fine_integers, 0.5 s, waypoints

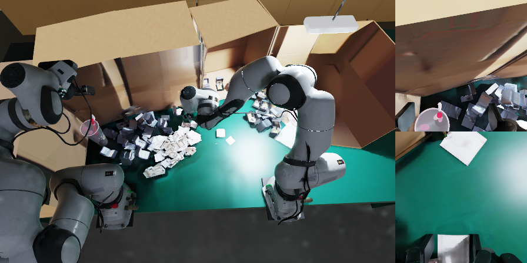R 403 12 12, 12 -6 -99, -44 -90 0, 52. L 350 470 394, 47 -2 -88, 3 -100 4, 89. Camera -219 4 1156, 44 -1 -90, -4 -100 -1
40317,1232,1187,30252,-6943,2049,5176,34975,47009,39361,30207,648,7488,8935

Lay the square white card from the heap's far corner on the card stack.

40380,1132,1465,30239,-6981,2129,5155,34975,47012,39362,30207,648,7489,8942
